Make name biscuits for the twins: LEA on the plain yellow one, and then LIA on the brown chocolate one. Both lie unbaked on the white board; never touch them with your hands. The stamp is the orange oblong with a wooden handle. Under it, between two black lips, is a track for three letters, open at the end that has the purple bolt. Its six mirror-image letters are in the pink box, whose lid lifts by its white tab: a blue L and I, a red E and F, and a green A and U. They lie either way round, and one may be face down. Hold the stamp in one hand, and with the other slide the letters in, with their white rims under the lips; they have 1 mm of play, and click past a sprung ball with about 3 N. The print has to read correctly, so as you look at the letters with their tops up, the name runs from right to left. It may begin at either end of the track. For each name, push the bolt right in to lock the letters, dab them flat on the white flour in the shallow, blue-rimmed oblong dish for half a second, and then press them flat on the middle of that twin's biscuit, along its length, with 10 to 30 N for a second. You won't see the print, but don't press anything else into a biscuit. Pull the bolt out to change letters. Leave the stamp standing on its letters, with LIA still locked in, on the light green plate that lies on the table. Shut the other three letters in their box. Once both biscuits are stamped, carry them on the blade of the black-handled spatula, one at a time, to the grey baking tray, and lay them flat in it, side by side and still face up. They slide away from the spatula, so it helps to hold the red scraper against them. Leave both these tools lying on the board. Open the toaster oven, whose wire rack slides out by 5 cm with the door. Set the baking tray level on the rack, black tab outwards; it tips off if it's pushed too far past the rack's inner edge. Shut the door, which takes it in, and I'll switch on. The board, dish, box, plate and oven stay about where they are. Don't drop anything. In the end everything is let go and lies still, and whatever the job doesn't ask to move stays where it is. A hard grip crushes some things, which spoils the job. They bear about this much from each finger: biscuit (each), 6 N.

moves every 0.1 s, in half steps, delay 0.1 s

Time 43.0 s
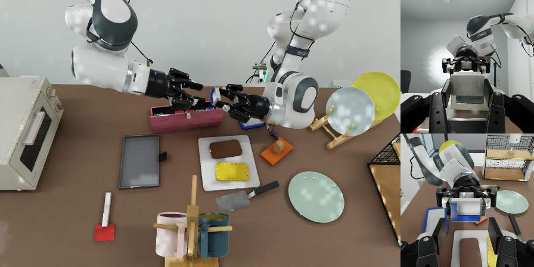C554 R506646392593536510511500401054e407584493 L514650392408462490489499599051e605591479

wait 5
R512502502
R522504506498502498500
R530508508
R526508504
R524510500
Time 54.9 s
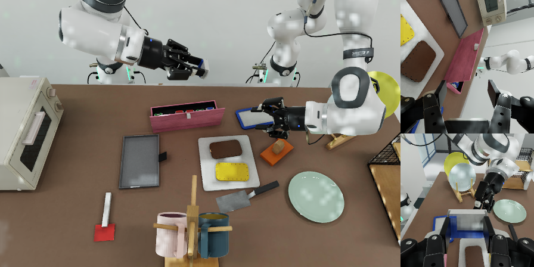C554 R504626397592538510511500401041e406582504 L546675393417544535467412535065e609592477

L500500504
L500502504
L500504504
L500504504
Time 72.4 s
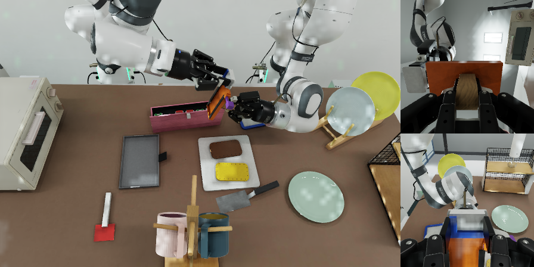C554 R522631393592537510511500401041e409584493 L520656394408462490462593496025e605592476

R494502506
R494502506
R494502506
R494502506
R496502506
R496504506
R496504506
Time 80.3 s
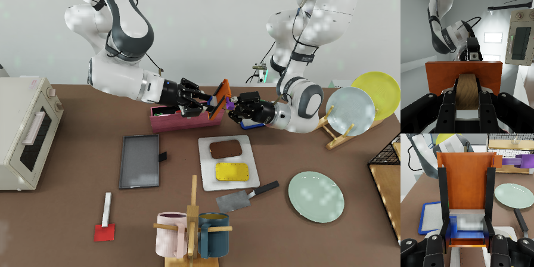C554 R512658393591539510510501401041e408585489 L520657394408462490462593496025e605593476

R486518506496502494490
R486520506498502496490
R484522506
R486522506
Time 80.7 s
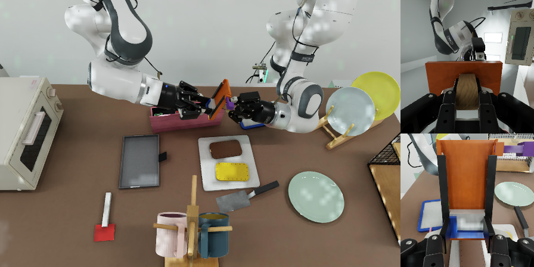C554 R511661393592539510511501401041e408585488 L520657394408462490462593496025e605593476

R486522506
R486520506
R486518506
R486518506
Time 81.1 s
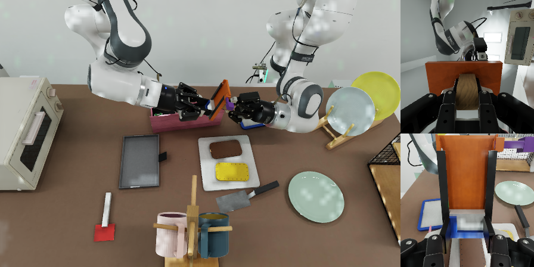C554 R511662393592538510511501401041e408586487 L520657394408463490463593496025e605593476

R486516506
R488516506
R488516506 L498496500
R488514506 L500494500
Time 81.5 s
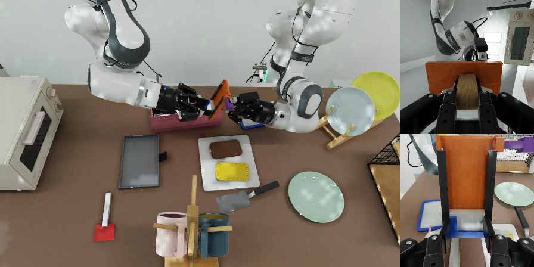C554 R511662393592537510510500401041e408586487 L520657394408463490463593496025e605593476

R490512506 L502492500
R490510504 L502492498
R490510504 L502492498
R490510504498502502514 L502492498
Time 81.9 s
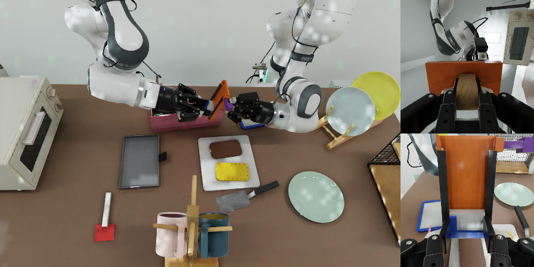C554 R510663393593536510510500401041e408586487 L519658394407463490464593496025e605593476

R490510504498502502513 L502492498
R490510504498502502513 L502492498
R492508504498502502507
R500496502 L502514496
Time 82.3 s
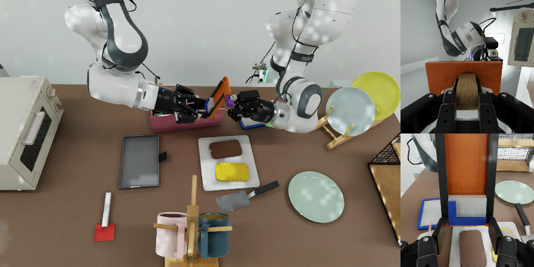C554 R509665394593537509510500400054e408586487 L519655394409460491461592495025e605593476

R506486500 L502518496504498496490
R506482500 L502518498504498496490
R506484500 L502518498504498496490
R506488500 L502516498
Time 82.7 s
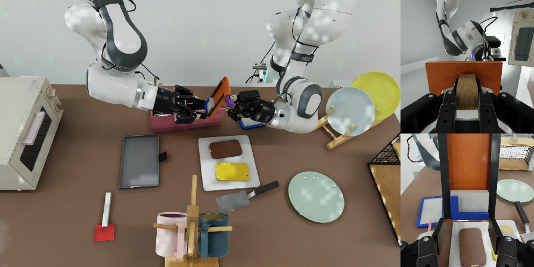C554 R508665394593537509510499400054e408586487 L519655394408461491461592495025e605593476

R506494500 L502512500
R506500500 L502508500
R480488508504500498500
R452474513506498496500
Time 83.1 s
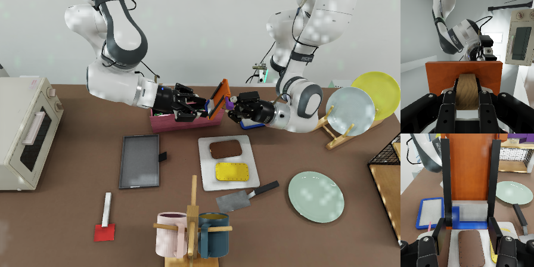C554 R509664394593537508509498400054e408585489 L520657394408462490462593496025e605593476

R452474513506498496500
R435476535506498500500
R429484557504498506500
R423492577504498510500
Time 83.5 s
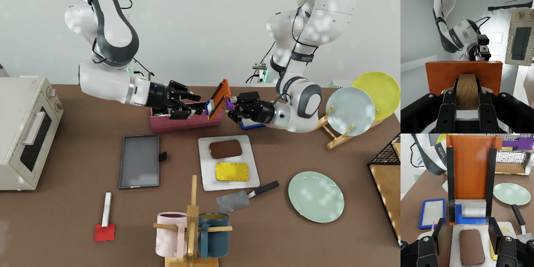C554 R503660395593535508509499400054e406584493 L520657394408462490462593496025e605593476

R437496567504498510500
R449514569502496524500
R463534571499496538500
R475550570499496550500
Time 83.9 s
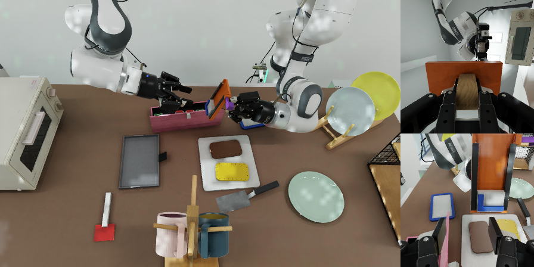C554 R497660403591540508509499400054e406582502 L520657394408462490462593496025e605593476

R485558566497498556500
R493558564495498556500
R493558562493498556500
R491560560493496556500
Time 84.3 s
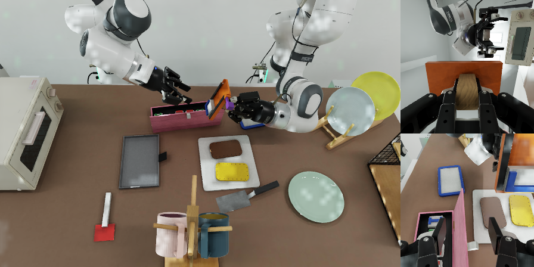C554 R496668412578562508511500401054e407582511 L520657394408462490462593496025e605593476

R489560558493498556500
R489558554493498556500
R489558554493498556500
R487556552493498556500
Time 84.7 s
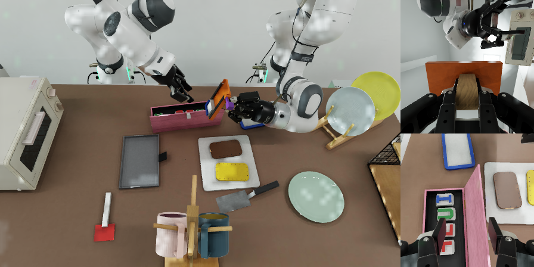C554 R496678421555583507513500401054e409582517 L520657394408462490462593496025e605593476

R487556550493498556500
R485556546493500556500
R483554542491500556500
R483560538491500556500
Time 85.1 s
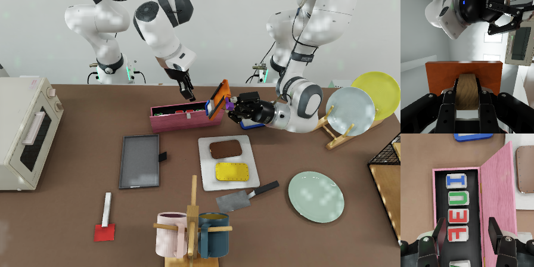C554 R497686429533594505514500401054e412583519 L520657394408462490462593496025e605593476

R485564534491498556500
R490578520495498544500
R494588504502498530500
R498590488504500518500
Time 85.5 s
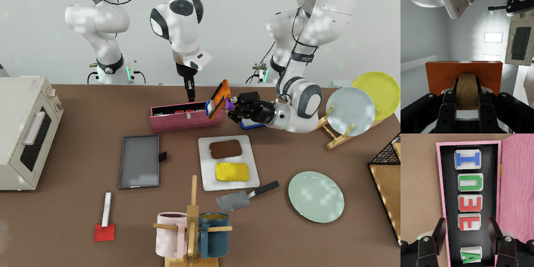C554 R495696437507600498514497401054e415583518 L520657394408462490462593496025e605593475

R502572478506500510500
R506568478506500504500
R508560480
R510552480
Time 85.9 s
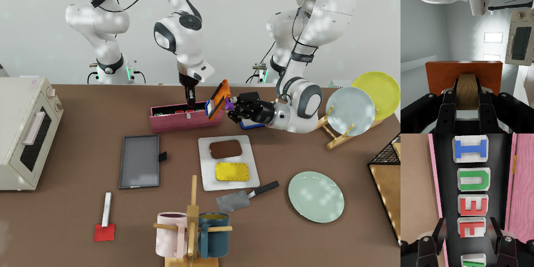C554 R494708436500600499514499401054e416583505 L520657393408462490462592496025e605593475

R508546484
R506538486
R504532486
R502528486
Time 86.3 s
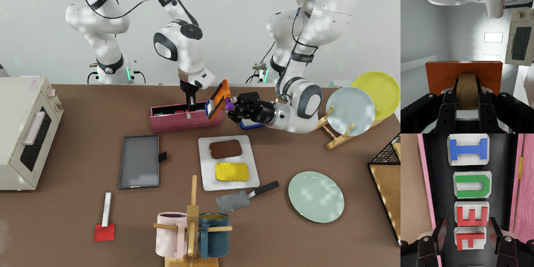C554 R495714435501600500514500401054e415584497 L520657393408462490462592496025e605593475

R502526488
R500526488
R500526488
R498526488
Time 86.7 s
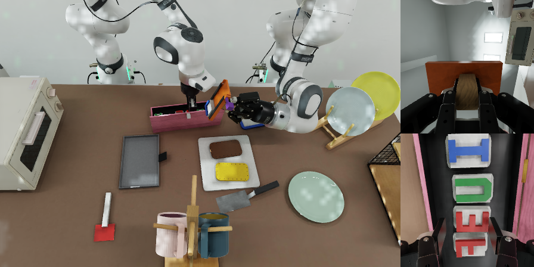C554 R496716435501600500515500401054e414585493 L520657393408462490462592496025e605593475

R498520488
R498516488
R498512488
R498510488
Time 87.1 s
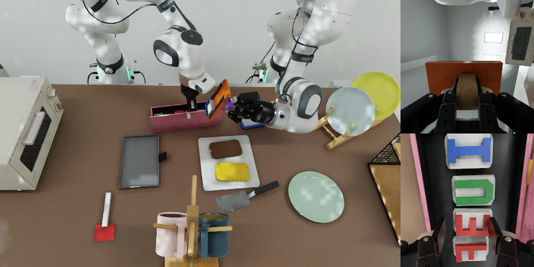C554 R496718435501600501514500401054e414586491 L520657393408462490462592496025e605593475

R498508488
R498510488
R500508490
R502506492
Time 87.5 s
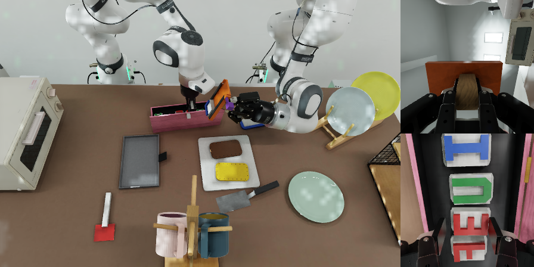C554 R495719435500600500515500401054e414586490 L520657393408462490462592496025e605593475

R504502496
R506498496
R506494498
R504494498
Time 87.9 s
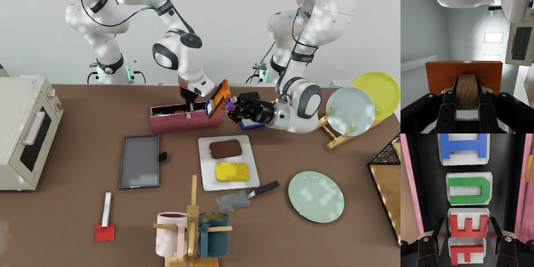C554 R495720434501600500515500401054e414586488 L520657393408462490462592496025e605593475

R502496500
hold
R498498502
R496500502
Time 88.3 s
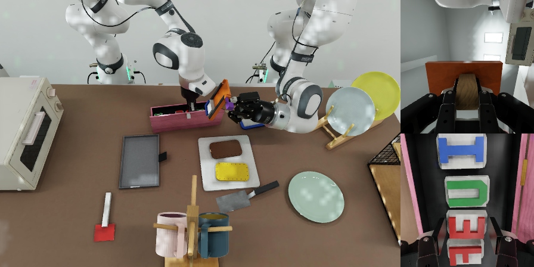C554 R496719434501600500515500401054e414586488 L520657393408462490462592496025e605593475

R496500502
R496500500
R496498500
hold
hold
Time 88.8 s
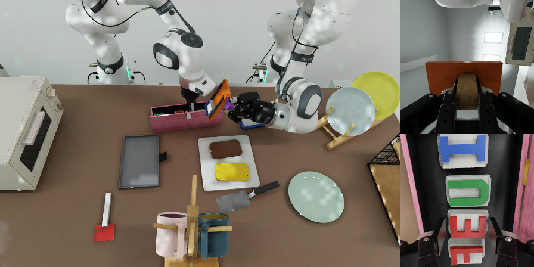C554 R495719434501600500515500401054e414586488 L520657393408462490462592496025e605593475

hold
R498498500500500500460
R498498500500500500460
R498498500500500500460
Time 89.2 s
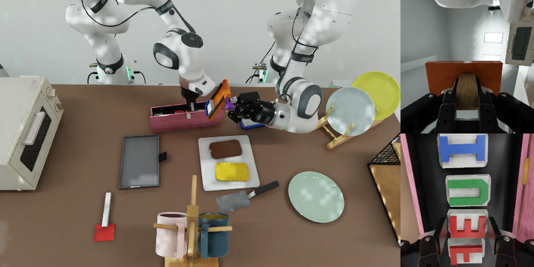C554 R495719434501600500515500401047e414586488 L520657393408462490462592496025e605593475

R498498500500500500460
R498498500500500500460
R498498500500500500460
hold
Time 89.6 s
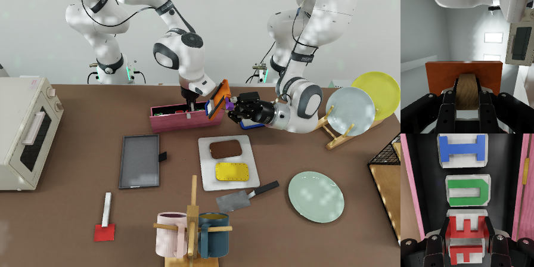C554 R495719434501600501515500401042e414586489 L520657394408462490462592496025e605593475

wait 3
R498468502
R498438504
R498394508
R496362510494498500490
R496346498494498490490
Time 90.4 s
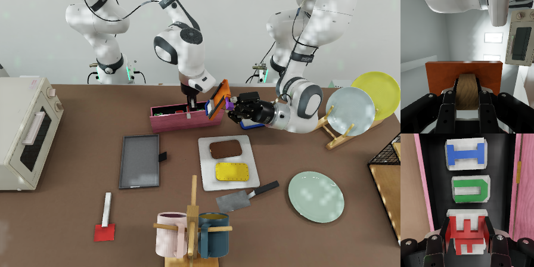C554 R496711435502600504513504401042e414585496 L520657394408462490462592496025e605593475

R498344484492498478490
R501362464495500466490
R505380450499500458490
R507398444505500452490
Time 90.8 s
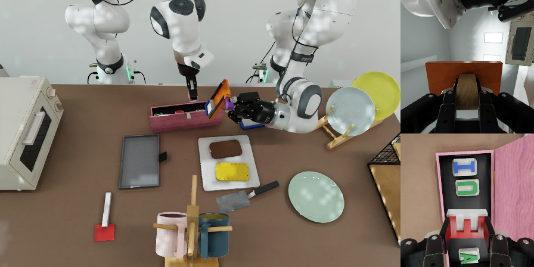C554 R498685432518598502513499401042e414583517 L520657394408462490462592496025e605593475

R513410442507500450490
R515414440509500450490
R519414440509500450490
R521410442509500450490
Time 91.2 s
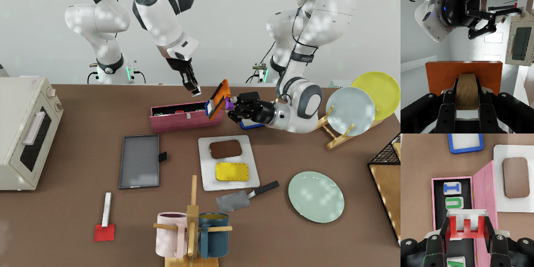C554 R500672424540591504513499401042e411583520 L520657394408462490462592496025e605593475

R521410442509502450490
R521412440509502450490
R523414438509502450490
R523418434509500450490
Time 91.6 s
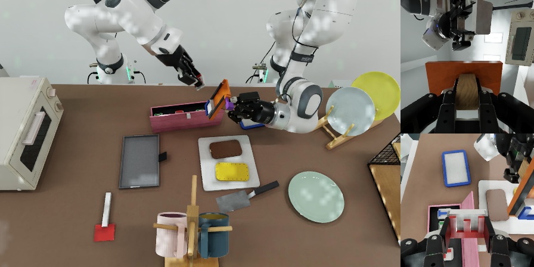C554 R503653416566575506511498401042e408582518 L520657394408462490462592496025e605593475

R525420430511500450490
R525424426511500450490
R525426422513500450490
R541438415511502452490
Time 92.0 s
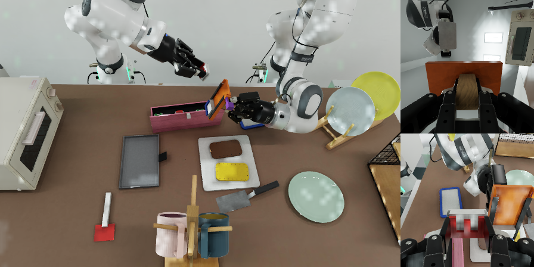C554 R506636409584554508511498401042e406582513 L520657394408462490462592496025e605593475

R558450407511502456490
R561484421508500472490
R557514437508500484490
R547530453506500494490
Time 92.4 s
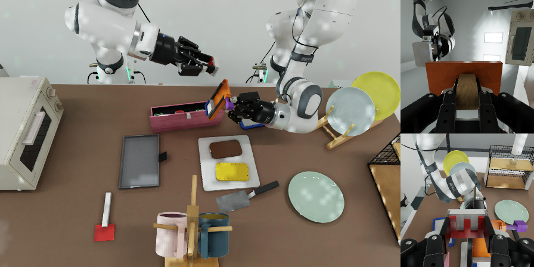C554 R512627401592539509510498401042e406582506 L520657394408462490462592496025e605593475

R539536461506502498490
R531534464
R527534466
R525534466504506502490
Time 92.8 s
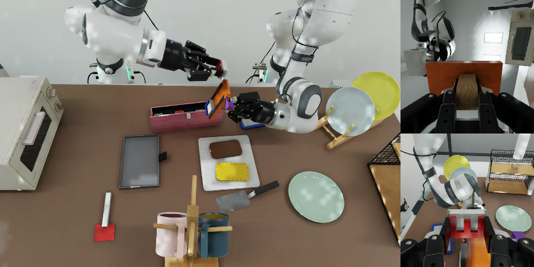C554 R518627399592536511512499401042e407583500 L520657394408462490462592496025e605593475

R525536466504506502490
R523538466504506502490
R519536468504506502490
R512536470504506502490
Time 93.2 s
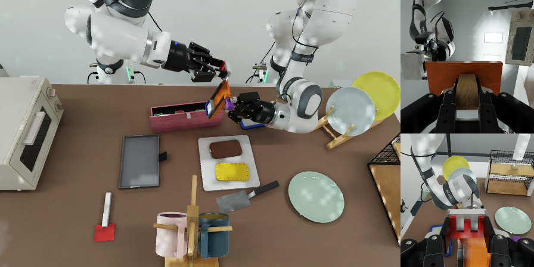C554 R520628398593536511512499401042e408583498 L520657394408462490462592496025e605593475

R508534470504506502490
R506532472504506502490
R506532472504506502490
R506532472504506502490
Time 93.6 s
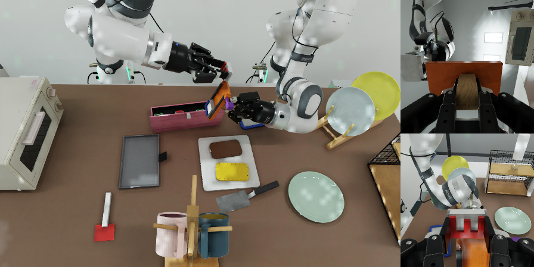C554 R520629397593536510511499401042e408583497 L520657394408462490462592496025e605593475

R506530476
R506520484
R504508490
hold
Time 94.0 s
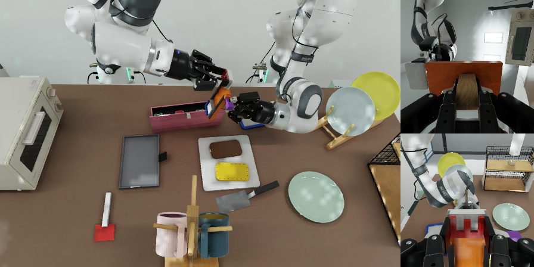C554 R521633394592537509510501400042e409584495 L520657394408462490462592496025e605593475

R498494502
R496494504
R496498506
R496500506
